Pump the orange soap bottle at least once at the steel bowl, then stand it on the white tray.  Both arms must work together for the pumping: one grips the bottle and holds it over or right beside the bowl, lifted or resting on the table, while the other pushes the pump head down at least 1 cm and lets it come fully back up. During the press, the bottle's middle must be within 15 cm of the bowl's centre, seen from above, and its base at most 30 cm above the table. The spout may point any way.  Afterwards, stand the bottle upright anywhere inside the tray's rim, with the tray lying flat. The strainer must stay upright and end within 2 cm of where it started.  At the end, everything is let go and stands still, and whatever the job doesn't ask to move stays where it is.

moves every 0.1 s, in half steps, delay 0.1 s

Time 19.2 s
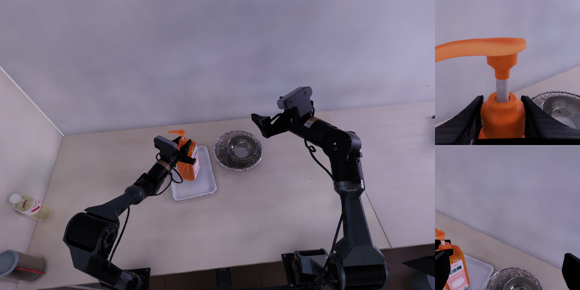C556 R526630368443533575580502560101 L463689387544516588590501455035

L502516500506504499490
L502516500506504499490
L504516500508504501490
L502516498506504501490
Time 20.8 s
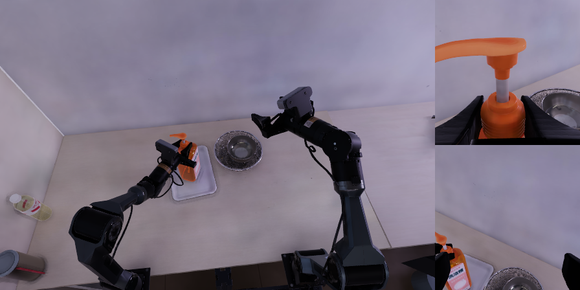C556 R526630368443533575580502560101 L463693387545513588589502454035

hold
L500500500500500500526
L500500500500500500526
L500502500500500500523
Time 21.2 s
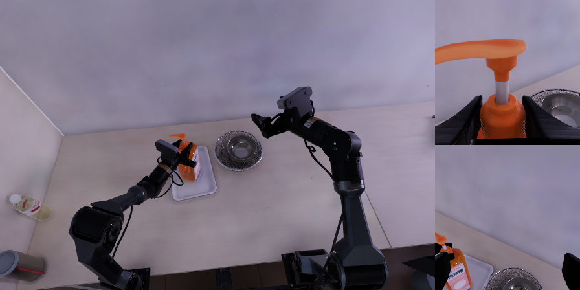C556 R526630368443533575580502560101 L464692387546511588589502454046

L496522498492498503505
L496534498488498505500
L496532498488498505500
L496528498490498503500
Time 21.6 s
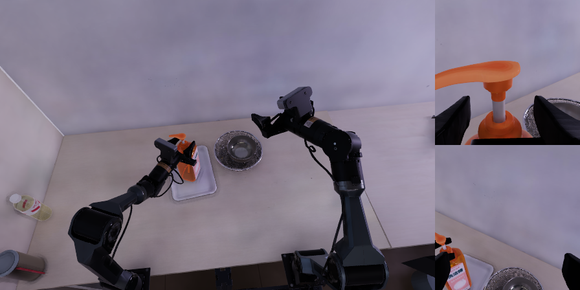C556 R526630368443533575580502560101 L464690387546509588589502454060

L493518489492498503506
L490508479496496502506
L480496456496492502518
L471484437498488500516
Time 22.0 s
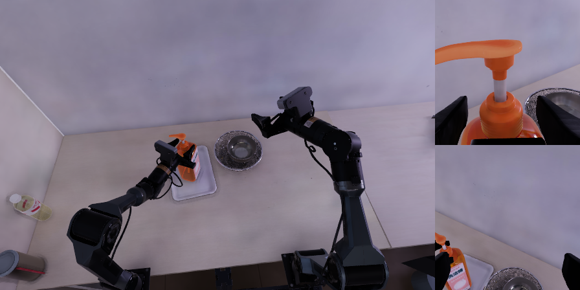C556 R526630368443533575580502560101 L461693384544514589590502456071

L471480423498488500524
L471480419498488500516
L480484436498490500514
L486488453498494500507
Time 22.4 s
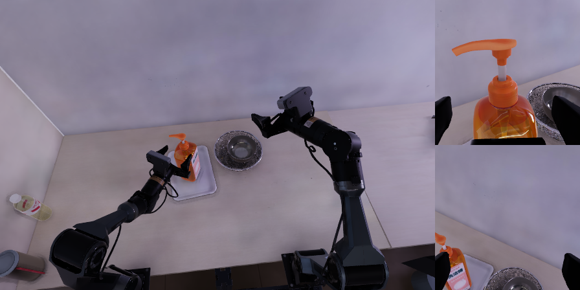C556 R526630368443533575580502560101 L456689372537515592593502462097

L494492475
L499496488
L505498494
L504498496
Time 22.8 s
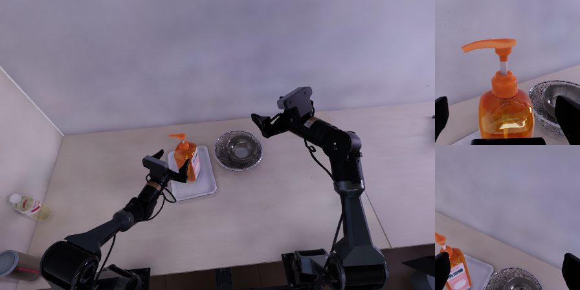C556 R526630368443533575580502560101 L455689369536516592593503464100

L504498496
L504496496
L504498496
L504498498
hold
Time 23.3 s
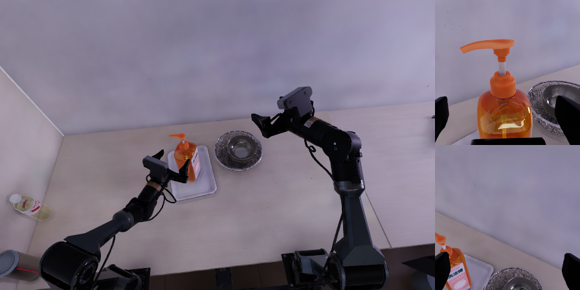C556 R526630368443533575580502560101 L455688369536516592593503463100

hold
hold
hold
hold
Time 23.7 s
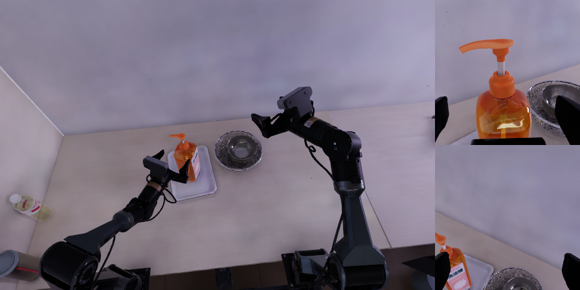C556 R526630368443533575580502560101 L455689369536516592593502463100

hold
hold
hold
hold
